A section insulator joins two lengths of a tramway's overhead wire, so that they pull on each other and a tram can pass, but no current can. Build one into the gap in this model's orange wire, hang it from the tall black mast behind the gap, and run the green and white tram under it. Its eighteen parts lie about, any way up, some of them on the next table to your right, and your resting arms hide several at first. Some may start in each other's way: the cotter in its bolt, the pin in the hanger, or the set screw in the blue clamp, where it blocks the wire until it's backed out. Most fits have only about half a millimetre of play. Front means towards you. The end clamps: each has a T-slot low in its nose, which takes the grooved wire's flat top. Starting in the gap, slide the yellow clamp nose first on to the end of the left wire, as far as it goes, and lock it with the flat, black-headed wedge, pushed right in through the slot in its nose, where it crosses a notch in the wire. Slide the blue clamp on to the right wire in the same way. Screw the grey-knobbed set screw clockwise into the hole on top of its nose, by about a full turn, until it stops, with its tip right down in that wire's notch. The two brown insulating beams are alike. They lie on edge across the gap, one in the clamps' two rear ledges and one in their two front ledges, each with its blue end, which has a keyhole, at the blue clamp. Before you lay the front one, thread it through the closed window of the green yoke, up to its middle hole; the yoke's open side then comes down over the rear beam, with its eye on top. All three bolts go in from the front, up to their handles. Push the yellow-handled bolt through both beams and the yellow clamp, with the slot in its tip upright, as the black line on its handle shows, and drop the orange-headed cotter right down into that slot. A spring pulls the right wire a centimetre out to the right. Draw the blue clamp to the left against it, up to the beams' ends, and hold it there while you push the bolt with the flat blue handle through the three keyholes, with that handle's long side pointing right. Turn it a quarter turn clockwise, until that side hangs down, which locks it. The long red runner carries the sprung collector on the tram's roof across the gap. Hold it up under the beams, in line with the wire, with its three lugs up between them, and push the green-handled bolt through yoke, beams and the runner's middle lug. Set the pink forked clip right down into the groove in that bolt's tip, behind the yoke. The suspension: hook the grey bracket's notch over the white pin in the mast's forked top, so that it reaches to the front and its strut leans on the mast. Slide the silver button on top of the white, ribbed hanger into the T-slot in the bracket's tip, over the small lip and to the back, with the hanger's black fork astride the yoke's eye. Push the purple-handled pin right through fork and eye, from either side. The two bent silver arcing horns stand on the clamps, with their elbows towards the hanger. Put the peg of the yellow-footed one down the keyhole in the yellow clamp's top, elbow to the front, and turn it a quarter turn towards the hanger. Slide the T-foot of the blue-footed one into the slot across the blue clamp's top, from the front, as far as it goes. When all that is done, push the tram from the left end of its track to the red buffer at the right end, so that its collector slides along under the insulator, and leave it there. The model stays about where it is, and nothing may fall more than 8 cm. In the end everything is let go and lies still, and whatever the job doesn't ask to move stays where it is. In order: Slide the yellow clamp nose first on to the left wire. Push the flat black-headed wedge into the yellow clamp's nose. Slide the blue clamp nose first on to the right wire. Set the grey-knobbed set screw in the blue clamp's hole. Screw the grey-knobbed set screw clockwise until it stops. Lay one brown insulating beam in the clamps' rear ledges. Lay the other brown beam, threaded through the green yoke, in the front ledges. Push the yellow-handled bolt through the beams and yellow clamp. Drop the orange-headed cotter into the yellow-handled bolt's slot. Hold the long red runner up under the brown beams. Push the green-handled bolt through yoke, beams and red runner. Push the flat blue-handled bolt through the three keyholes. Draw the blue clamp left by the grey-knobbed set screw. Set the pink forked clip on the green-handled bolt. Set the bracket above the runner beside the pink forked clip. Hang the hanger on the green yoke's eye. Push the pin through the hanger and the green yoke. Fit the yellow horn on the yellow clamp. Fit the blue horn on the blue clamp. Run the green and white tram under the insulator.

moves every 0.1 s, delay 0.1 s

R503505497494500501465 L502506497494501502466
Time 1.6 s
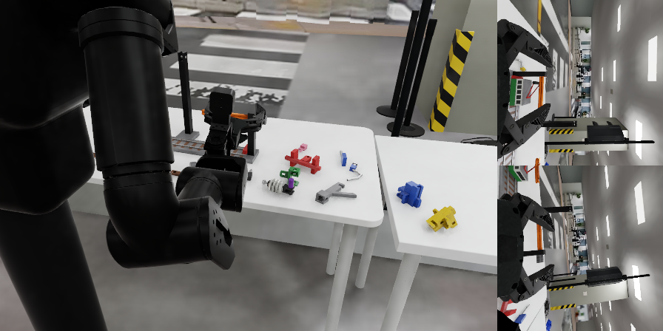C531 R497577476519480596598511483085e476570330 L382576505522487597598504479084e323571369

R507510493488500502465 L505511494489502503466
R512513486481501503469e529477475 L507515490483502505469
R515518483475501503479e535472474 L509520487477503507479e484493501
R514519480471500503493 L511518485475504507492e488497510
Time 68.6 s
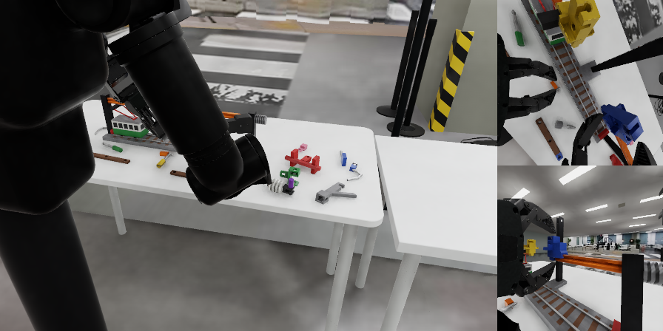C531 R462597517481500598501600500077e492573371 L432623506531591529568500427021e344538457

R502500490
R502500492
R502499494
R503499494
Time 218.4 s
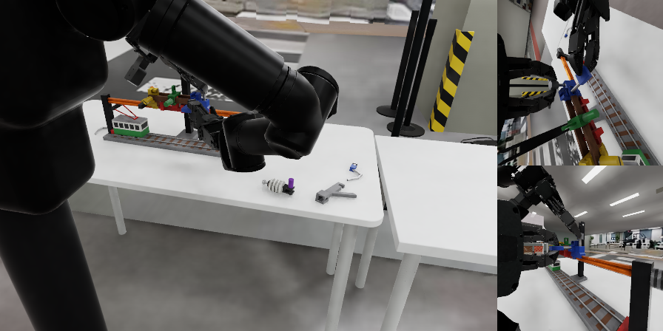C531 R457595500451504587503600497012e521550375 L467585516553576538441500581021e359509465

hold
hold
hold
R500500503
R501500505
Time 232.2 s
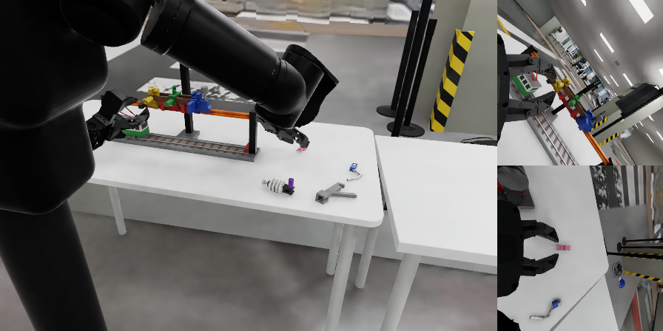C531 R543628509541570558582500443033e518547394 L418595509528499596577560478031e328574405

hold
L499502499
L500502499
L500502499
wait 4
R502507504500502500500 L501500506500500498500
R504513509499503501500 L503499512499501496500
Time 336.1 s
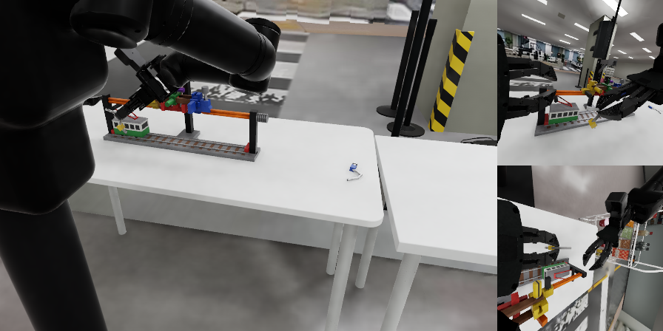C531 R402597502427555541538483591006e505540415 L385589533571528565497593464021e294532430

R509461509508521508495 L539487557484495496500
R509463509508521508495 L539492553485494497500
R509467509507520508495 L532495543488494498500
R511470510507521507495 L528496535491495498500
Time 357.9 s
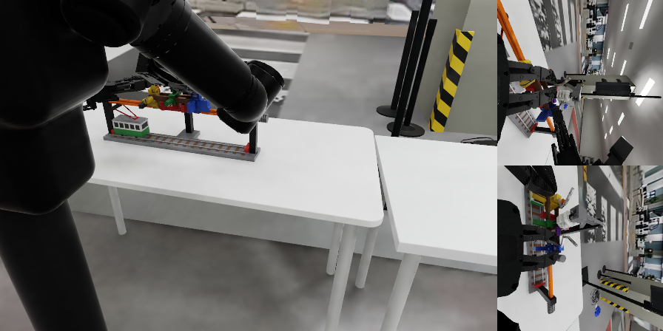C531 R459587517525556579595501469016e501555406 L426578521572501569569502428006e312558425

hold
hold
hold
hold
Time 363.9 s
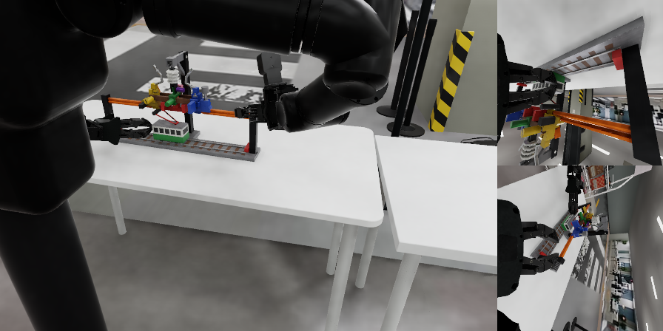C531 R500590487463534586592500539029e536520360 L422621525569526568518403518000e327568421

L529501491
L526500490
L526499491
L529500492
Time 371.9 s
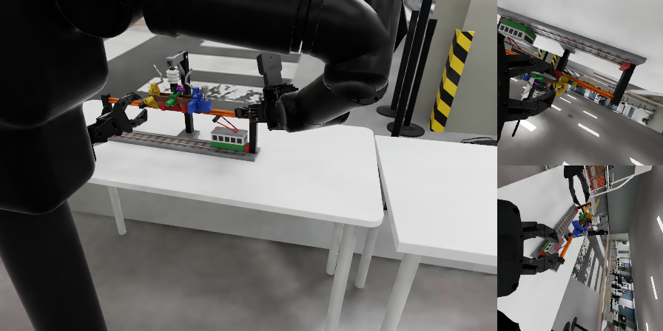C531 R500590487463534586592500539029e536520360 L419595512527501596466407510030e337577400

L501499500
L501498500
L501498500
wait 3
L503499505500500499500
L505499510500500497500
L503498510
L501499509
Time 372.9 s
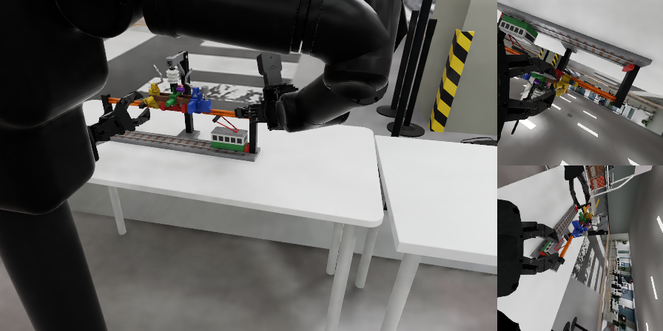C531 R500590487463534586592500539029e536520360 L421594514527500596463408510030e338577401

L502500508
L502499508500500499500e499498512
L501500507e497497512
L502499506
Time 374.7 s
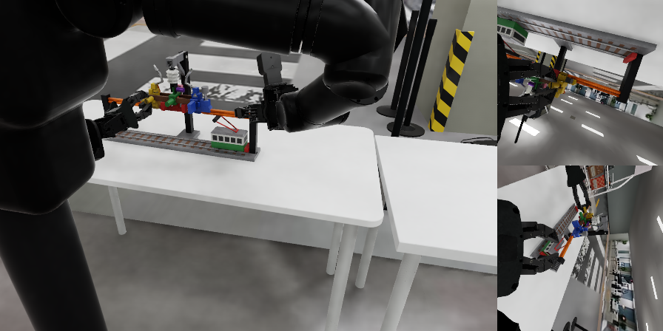C531 R500590487463534586592500539029e536520360 L422594519528500596478403507015e339575410

L501500500505500515500e497494517
L501500500504501515500
L500500500504501514500
L501500500504500511500
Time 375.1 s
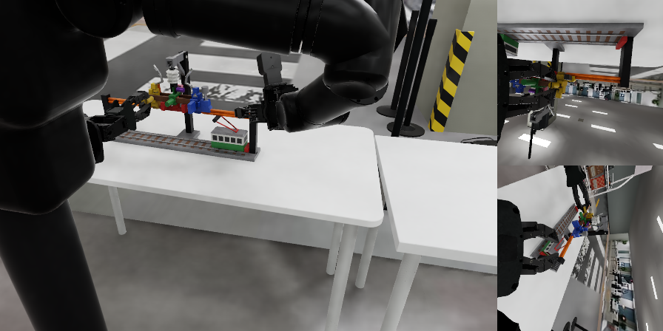C531 R500590487463534586592500539029e536520360 L422594519528500596499400501015e338574415

L501500500503500508500
L500500500501500504500
hold
hold
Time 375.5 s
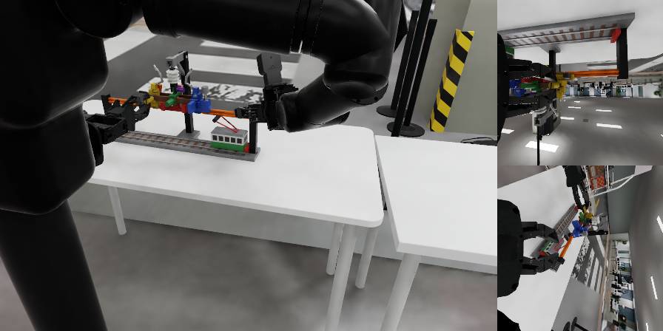C531 R500590487463534586592500539029e536520360 L422594519528500596506400498015e338573417

hold
L500500500500500500515
L500500500500500500515
L500500500500500500512
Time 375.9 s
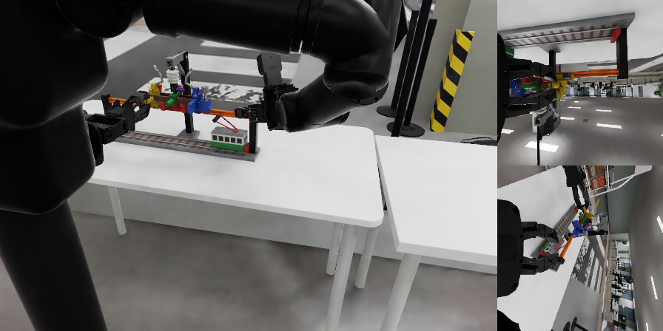C531 R500590487463534586592500539029e536520360 L422594519528500596506400498024e338573417

L500500500500500500506
hold
hold
hold
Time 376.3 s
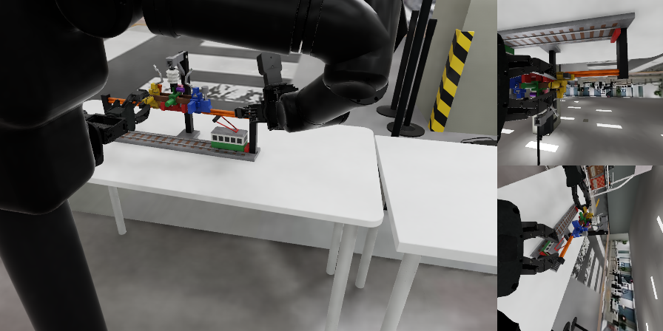C531 R500590487463534586592500539029e536520360 L422594519528500596506400498029e338573416

hold
L498500491
L495500482
L493502471499500500516
L492503468499500500516
L496503476499501500513
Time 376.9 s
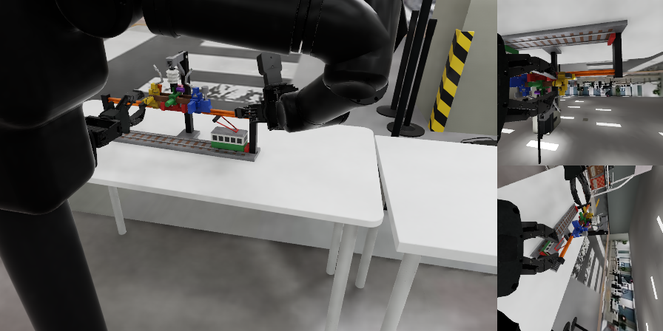C531 R500590487463534586592500539029e536520360 L419593510527499596507400498039e335574413

L496503480499501500506
L495501482
L496503482
L497501485
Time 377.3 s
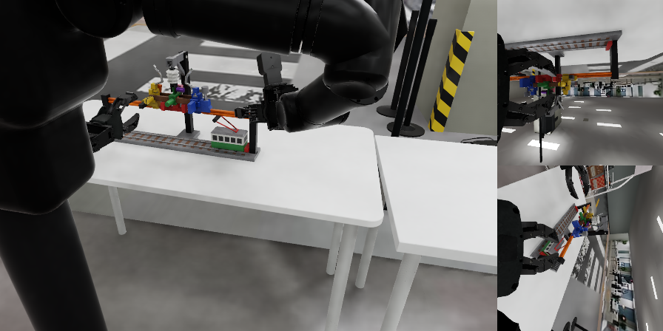C531 R500590487463534586592500539029e536520360 L417594503528500596507400498045e331574410

L498501488
L499501492
L499501493
L498501493
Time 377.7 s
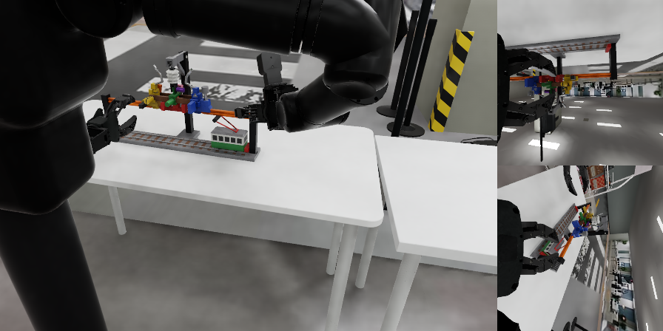C531 R500590487463534586592500539029e536520360 L416593500528500596507400498045e330574408

L498502492
L498502492e499502490
L498501491e499502489
L498502495
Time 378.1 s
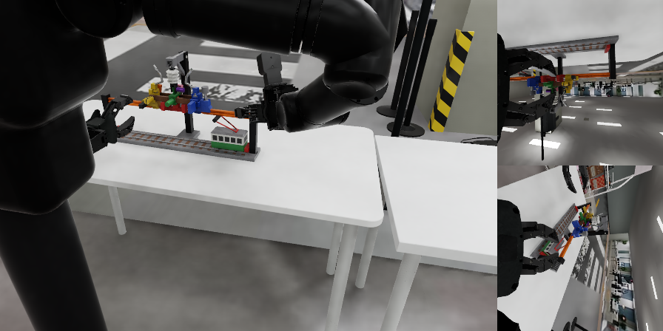C531 R500590487463534586592500539029e536520360 L416594497528500596507400498045e329574406

hold
hold
hold
hold
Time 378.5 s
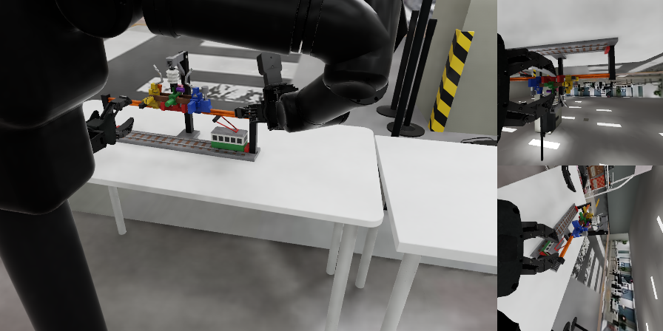C531 R500590487463534586592500539029e536520360 L415594496528500596507400498045e329575405

hold
hold
hold
hold
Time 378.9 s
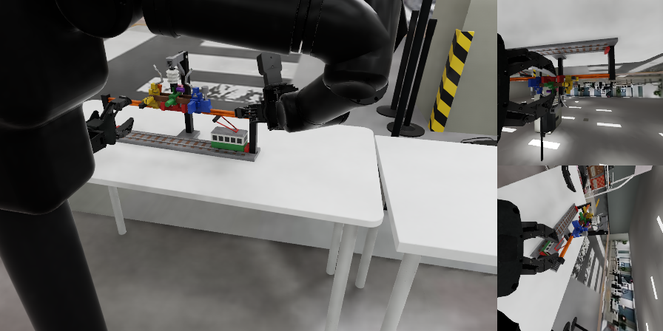C531 R500590487463534586592500539029e536520360 L415594496528500596507400498045e329575404

hold
hold
hold
hold
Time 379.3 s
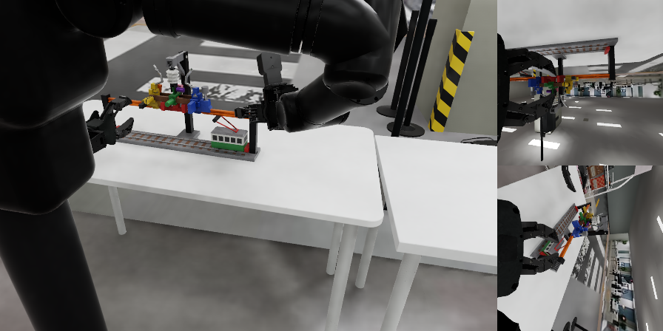C531 R500590487463534586592500539029e536520360 L415594496528500596507400498045e329575404

hold
hold
hold
hold
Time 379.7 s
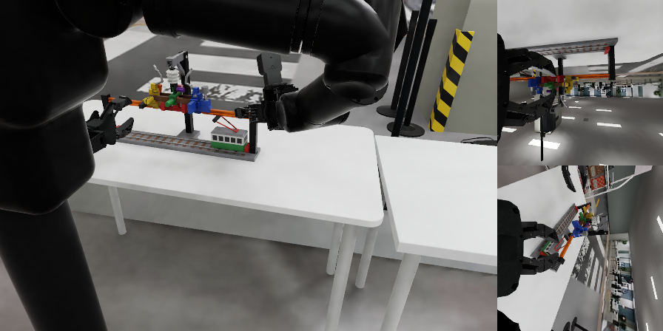C531 R500590487463534586592500539029e536520360 L415594496528500596507400498045e329575404

done
